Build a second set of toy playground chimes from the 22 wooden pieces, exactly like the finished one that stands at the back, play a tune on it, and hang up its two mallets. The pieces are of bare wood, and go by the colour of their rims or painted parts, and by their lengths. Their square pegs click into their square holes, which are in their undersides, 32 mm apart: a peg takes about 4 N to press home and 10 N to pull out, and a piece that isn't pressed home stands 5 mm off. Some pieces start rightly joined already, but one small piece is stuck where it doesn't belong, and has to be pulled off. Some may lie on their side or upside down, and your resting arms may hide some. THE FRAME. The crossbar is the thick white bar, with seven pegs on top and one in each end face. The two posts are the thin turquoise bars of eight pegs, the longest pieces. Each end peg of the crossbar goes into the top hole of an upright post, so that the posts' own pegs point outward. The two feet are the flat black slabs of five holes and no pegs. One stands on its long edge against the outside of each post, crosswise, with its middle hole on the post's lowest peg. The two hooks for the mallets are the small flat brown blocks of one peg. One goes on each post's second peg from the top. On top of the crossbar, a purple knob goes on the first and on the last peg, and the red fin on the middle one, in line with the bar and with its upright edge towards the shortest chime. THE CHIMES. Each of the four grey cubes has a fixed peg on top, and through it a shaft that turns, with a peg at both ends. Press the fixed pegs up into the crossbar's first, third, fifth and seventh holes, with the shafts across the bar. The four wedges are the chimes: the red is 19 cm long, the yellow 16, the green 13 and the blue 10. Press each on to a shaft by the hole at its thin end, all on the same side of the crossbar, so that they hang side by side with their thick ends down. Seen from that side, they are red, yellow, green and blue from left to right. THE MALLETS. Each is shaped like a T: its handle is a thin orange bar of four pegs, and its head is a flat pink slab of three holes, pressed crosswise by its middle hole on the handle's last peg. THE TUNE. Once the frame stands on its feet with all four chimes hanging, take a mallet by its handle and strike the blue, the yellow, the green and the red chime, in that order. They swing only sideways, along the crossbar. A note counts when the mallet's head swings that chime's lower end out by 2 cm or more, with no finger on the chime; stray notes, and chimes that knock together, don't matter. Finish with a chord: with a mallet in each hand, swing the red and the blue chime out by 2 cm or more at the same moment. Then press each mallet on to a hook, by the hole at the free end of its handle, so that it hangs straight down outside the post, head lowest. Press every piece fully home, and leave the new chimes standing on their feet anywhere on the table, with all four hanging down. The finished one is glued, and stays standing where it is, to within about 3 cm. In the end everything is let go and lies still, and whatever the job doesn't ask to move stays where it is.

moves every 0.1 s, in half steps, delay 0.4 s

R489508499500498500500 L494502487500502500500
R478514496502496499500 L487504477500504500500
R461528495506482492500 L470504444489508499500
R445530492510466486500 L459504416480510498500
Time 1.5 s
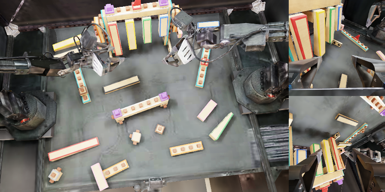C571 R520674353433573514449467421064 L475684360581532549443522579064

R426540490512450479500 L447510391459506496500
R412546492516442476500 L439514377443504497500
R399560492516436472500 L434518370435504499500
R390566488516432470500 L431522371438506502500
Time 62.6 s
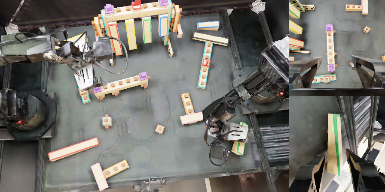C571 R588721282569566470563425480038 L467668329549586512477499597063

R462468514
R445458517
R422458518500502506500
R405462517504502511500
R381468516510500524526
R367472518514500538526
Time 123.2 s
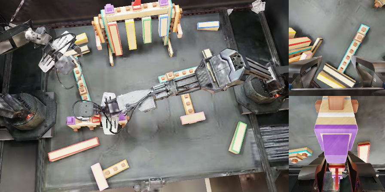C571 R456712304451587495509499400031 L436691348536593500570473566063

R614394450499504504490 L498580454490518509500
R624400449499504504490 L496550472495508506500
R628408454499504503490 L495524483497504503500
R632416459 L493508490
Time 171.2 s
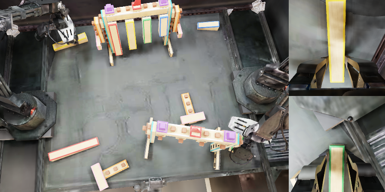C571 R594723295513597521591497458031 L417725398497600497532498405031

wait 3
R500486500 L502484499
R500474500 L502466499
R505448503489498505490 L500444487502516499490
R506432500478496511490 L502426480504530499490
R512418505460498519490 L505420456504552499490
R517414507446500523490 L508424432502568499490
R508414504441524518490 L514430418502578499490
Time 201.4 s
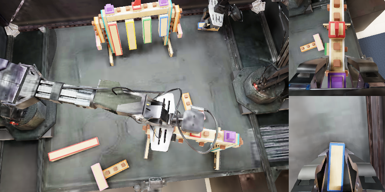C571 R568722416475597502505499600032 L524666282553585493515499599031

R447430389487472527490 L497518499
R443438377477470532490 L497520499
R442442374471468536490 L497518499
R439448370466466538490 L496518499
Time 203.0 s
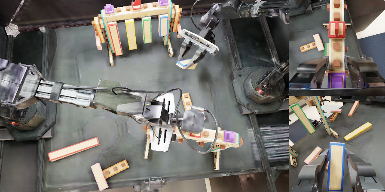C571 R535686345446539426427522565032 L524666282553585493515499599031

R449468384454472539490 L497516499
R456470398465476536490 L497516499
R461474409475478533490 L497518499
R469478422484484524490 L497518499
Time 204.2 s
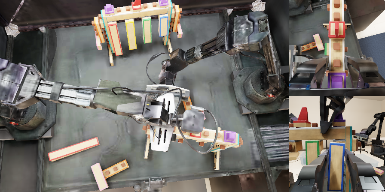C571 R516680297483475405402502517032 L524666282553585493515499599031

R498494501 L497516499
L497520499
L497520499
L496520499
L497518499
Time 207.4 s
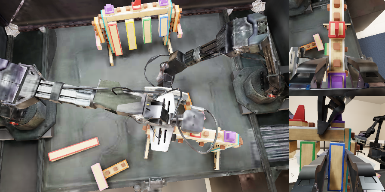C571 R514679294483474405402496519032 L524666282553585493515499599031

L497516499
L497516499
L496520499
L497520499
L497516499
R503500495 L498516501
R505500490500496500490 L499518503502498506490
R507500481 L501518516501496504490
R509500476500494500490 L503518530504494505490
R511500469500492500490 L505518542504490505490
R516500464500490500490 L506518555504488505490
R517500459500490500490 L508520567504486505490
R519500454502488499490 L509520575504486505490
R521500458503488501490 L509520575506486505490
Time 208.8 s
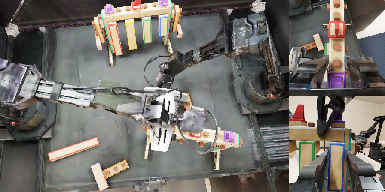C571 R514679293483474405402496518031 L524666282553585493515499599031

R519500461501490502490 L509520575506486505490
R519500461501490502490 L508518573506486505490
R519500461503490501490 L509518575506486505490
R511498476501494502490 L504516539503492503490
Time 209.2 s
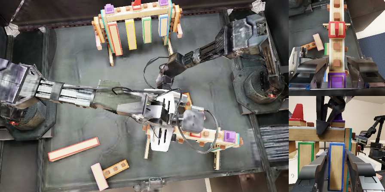C571 R514679292483474405402497518031 L524666282553585493514500599031

R504500492501498502490 L498516507503498503490
R501498504501502502490 L497518503502500506490
R496498514501504502490 L495516497
R495498516 L496518495
R494498521501506502490 L496520493502502506490
R493498519 L496518493
R493498519 L496518493
R493500519 L496518495
R493500519 L494518494
R493498519 L496520495
R493500519 L496518493
R495498516 L496520495
R495498516 L496518495
R494498514 L496520495
R494498514 L496520493
R494498514 L496518493
R494500514 L496520493
R498500507500502500490 L497518497
R500500500500500500490 L498518501501498504490
R502498499500500500519 L498508501501500502490
R504498499500500500519 L501496502500500500490
R504498499500500500516 L498496501500500500534
R504498492 L499498498500500500534
R507498487 L499496498500500500529
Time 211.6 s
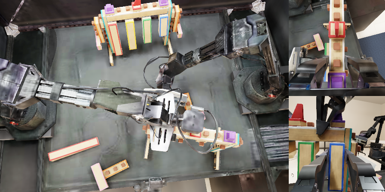C571 R514679292483474405402496518032 L524666282553585493515499599031

R509498487 L501494497499500498509
R507498487 L501492497
R507498487 L503492497
R505498490 L504492499
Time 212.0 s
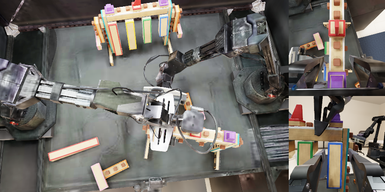C571 R513679294482474405402496520049 L523667282552585493515499599059

R508502504 L502492499
R506506519 L502492499
R507510544503498501500 L494482500
R507516563505498503500 L488472502
R502524562518488511500 L476448503
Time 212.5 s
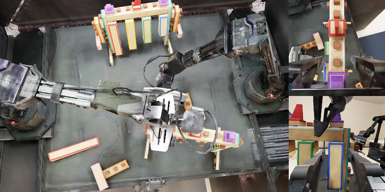C571 R513679293482474405402496519049 L523667282552585493515499599063

R495528552531478518500 L468424506499498498500
R486536544546468526500 L459400504499496503500
R480542544555462529500 L456390499497492505500
R469550547561458534515 L427398493497488511500
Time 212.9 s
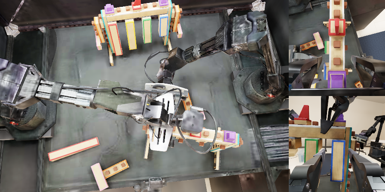C571 R515680299486477404401494516049 L522666282551586494515499599063

R461558550563458533515 L402408488498484513500
R458560548563458535509 L376442484498484515500
R455562543563456535500 L363474484498484515500
R452564536563454535500 L361518484499486517500
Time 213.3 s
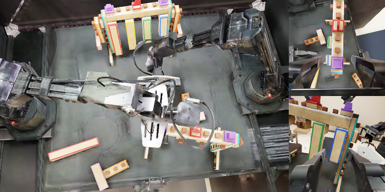C571 R513685307507503400403476492052 L515653283547588495511500599063

R451564532564454537500 L364548486500486519500
R453564529564454537500 L371570488501488516500
R454562529564454539500 L375580488500488515500
R459560523562456537500 L384590490500490515500
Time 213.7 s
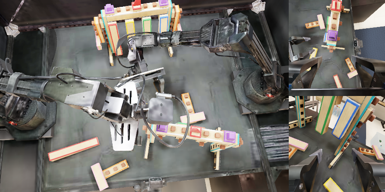C571 R505693315527542414416467457063 L495644281540592498500502600063

R462558520559458536500 L386596489501490516500
R470552518554464533500 L391602492501490516500
R474546517549468531500 L392608489501490516500
R485540513537476524500 L396610490500490515500
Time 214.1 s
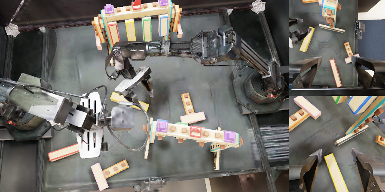C571 R497703320535576446440474425063 L473655278531595500492503600063

R492530509527482521500 L398614490501490516500
R494512508517490514500 L403616490501490516500
R492496507509496510500 L404622494503490518500
R492486507504498507500 L412620494503490518500
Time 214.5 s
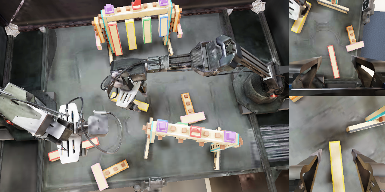C571 R494713321530593479462491408063 L454671276524597501484503599063

R493486504502500506500 L417620496503490518500
R491482505502500506500 L430610499502490518500
R492484502502500506500 L439606500502490520500
R492488502 L455596503503490518500
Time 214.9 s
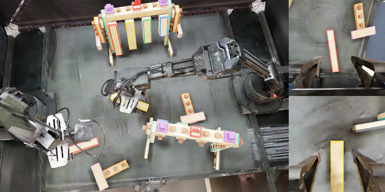C571 R494717321526596489468498405063 L438690274516599501477503597063

R494492502 L464588505505492515500
R498496501 L475558508505496511500
L481534508504498507500
L486518509506498506500
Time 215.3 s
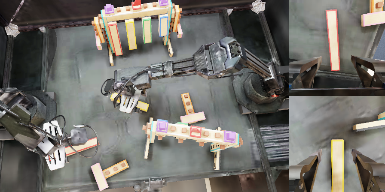C571 R494716321525596490468498405063 L428707273509600500471503596063

L486514510506498506500
L488514510506500506500
L486514510506500506500
L490510507504500505500
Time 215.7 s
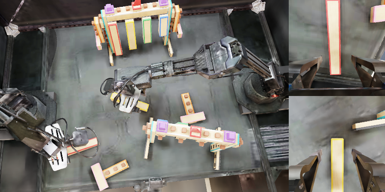C571 R493715321524597490468498405063 L425714273506600500468502595063

L494506506
L495504504
hold
hold
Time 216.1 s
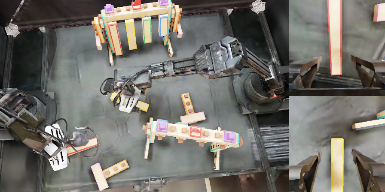C571 R493715321523597490468498405063 L424716273504600501468500595063

hold
hold
R502510499 L500508500
R504516499 L502516499
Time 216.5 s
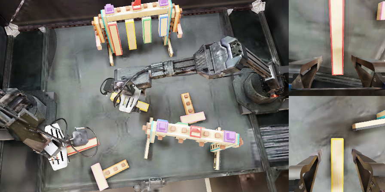C571 R493715321523597490468498405063 L424716274503600502467499595063

R506526498 L501524502
R508528498 L503526501
R508526500 L502524499
R508524498 L502522499
R506522500 L502518499
R508524500 L502518499
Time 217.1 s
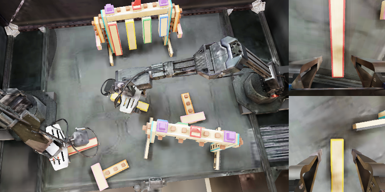C571 R493717321523597490468497405063 L424719274503600502468499595063

R508524500 L499518503
R508524500 L501514502
R506518500499500498488 L501508502499502498488
R506516500499500496488 L500504500499502498488
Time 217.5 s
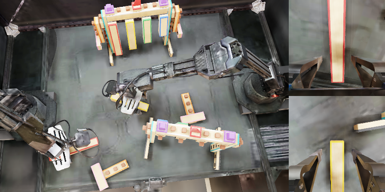C571 R494720321522597490468497405063 L424723274503600502467499595063

R506512500499498496492 L501502502500500500493
R506510498
R506510500
R506510498
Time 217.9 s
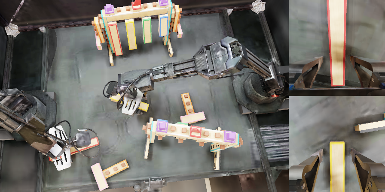C571 R494722321522597490468497405056 L424725274503600502468499595056

R506510500
R504510501501500497489 L500498500500500500488
R503508501501500497489 L502498499500500500488
R503508501501500497493 L500500500500500500493
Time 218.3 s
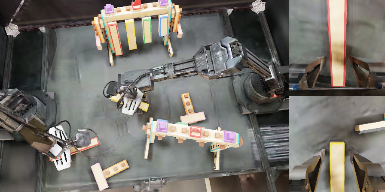C571 R494722321522597490468497405051 L424725274503600502468499595052

R502506499
hold
hold
R497500499500500500460 L500500500500500500460
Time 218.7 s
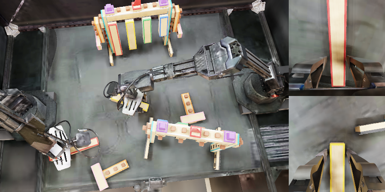C571 R495723321523597490469497405041 L424725274503600502468499595041

R499502498500500500460 L502498499499500498460
R498500501500502500470 L502498499500500500470
R499500503500502500470 L500500500500500500470
R499498503500502500469 L502498499499500498470
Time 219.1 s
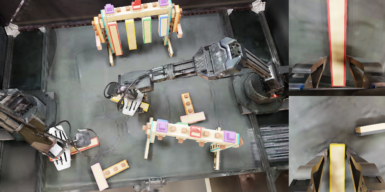C571 R495723320523597490469498405036 L424725274503600502468499595036

hold
hold
hold
hold
hold
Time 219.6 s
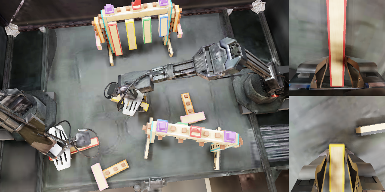C571 R495723320524597490469498405031 L424725274503600502468499595031

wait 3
R499488498 L498488501
R500474500 L498474501
R501450497491504499490 L509456510497494497490
R503430497484510495490 L526444517493486492490
R513412494469522487490 L555448542493488490490
R523398493459532481490 L573458561495492489490
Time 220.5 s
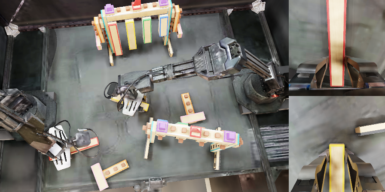C571 R495723320524596490468498405031 L424724274504600502468499595031

R544390486449540476490 L594468582500508492490
R559388480443544472490 L604474593505522496490
R580392469438544469490 L610484598506528500490
R592400465436544468490 L611490602507530502490
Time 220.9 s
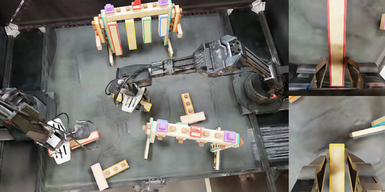C571 R498716319532592476460490409031 L428716279507600499463503593031

R601406462436546468490 L610494600505534503490
R604412457435546466490 L613496601504538501490
R602422456437546465490 L613502601503544501490
R601428454435548466490 L614506603503548501490
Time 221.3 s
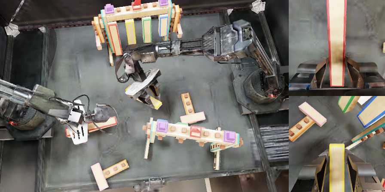C571 R509701317536571439433474430031 L445713295509600500476502597031

R593436450435548466490 L608512598503556501490
R588442452435548466490 L604514593503562501490
R569452453440544468490 L590520581503554501490
R556460458444542469490 L580522569502544499490
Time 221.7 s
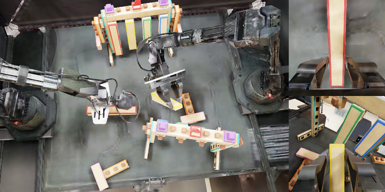C571 R528689310526536410412471463031 L463713313507600501503499600031

R537470463450536474490 L556528545500524500490
R529478466454532474490 L540530529499510498490
R517486459469520482490 L525528513
R510496453483510486490 L519526507
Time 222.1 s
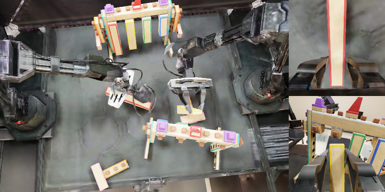C571 R542682302502498400401484498031 L478718327504600500538498592031

R506500467491504492490 L516512503
R507504483496502495490 L514500504
R507506496 L511500503
R508508498 L511500503
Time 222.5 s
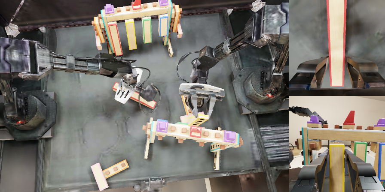C571 R546678296485477404401496517031 L482724332503600500545499590031

R508506500 L514498504
R508506498 L511500503
R506504500 L512500505
R506502498 L511500503
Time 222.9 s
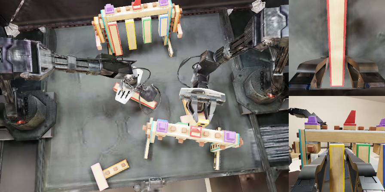C571 R546678293484476404402497517031 L483725332503600500545499589031

L513500502
L512500505
L511500503
L511500503
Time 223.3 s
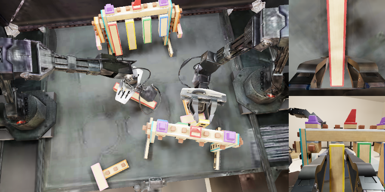C571 R547678292483475405402499518031 L483725332503600500545499589031

L503498501499500498490
L496496501500500500490
L497496499500500500534
L497496499500500500534
L500496500499500498529
L502494499499500498510
L500496500
L500496500
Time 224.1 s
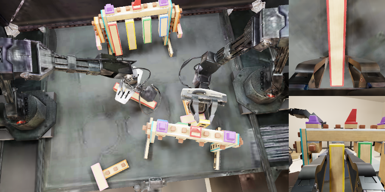C571 R547678292483475405402499518031 L482725332503600500545499589045

L502494499
L503494501
L503494501
L502472499
L503452501
L507430496498498494500
L517416493499498490500
L528398483497494482500
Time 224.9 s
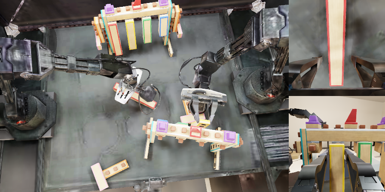C571 R547678292483475405402499518031 L482725332503600499544499590063

L538388474495492476500
L548376458494492473500
L554366445494494473500
L561362435494496473500
